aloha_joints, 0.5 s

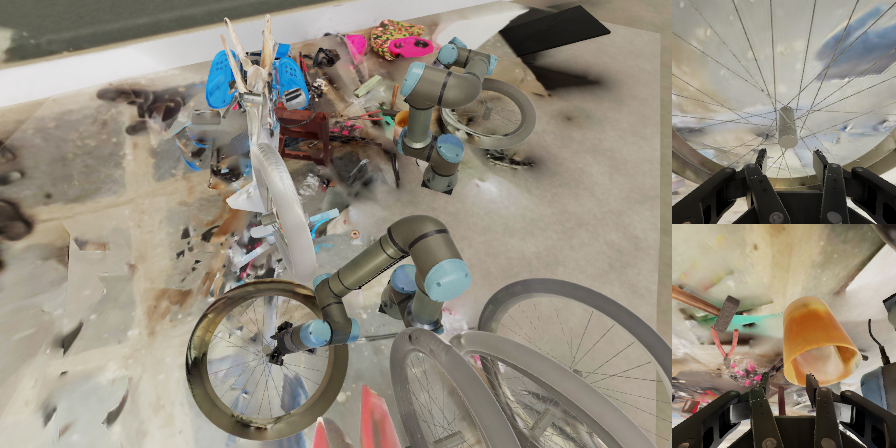R joints -3 -105 126 -79 -66 -143, 228 -525 174, 43 48 -77, -70 71 5, 46. L joints 128 -87 134 -168 -105 25, 356 663 109, 53 10 -84, -17 98 0, 58. Camera 9 975 1590, 18 -48 -86, -94 -35 0
[2.230, -1.518, 2.345, -2.925, -1.835, 0.430, 0.66, -0.061, -1.827, 2.202, -1.373, -1.158, -2.504, 0.52]

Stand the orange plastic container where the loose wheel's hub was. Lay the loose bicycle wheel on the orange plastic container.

[2.201, -1.376, 2.339, -3.069, -1.820, 0.403, 0.54, 0.008, -1.811, 2.321, -1.537, -1.121, -2.440, 0.40]
